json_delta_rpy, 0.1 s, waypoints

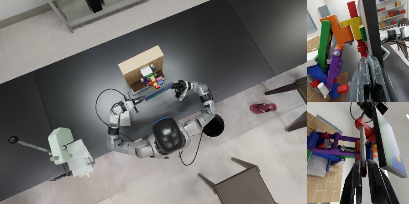R 267 -138 204, 27 90 35, -73 -5 68, 8. L 255 23 247, 0 -99 10, -96 -3 -28, 0. Camera 17 69 1189, 20 -8 -98, -41 -91 -1

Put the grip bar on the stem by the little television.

{"right": {"position": {"x": -0.2, "y": 7.8, "z": 0.2}, "rotation": {"roll": 0.1, "pitch": -0.3, "yaw": 0.0}, "grip": 0.00}, "left": {"position": {"x": 0.5, "y": -0.3, "z": -0.1}, "rotation": {"roll": 0.1, "pitch": -0.2, "yaw": 0.1}}}
